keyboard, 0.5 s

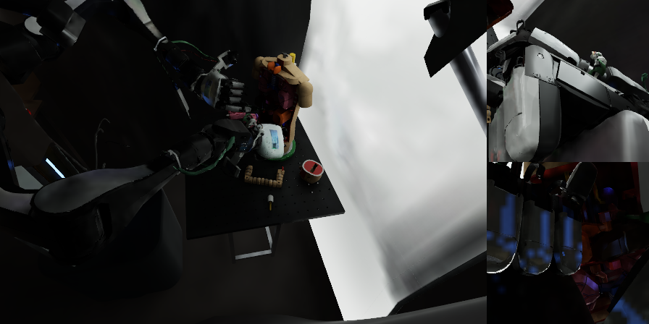R 17 518 538, -19 18 97, -96 -26 -14, 51, tips 50 118 76, 54 43 81, 28 80 14, 41 79 -2, 54 79 -14. L 1 467 616, 55 79 -27, 24 -46 -85, 13, tips 39 -93 72, 38 -53 73, 23 -73 15, 37 -72 0, 52 -72 -12. Camera 630, -1 76 65, 100 2 0

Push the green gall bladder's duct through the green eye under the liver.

R> z6 L> a2 r4 k1 j3 x13
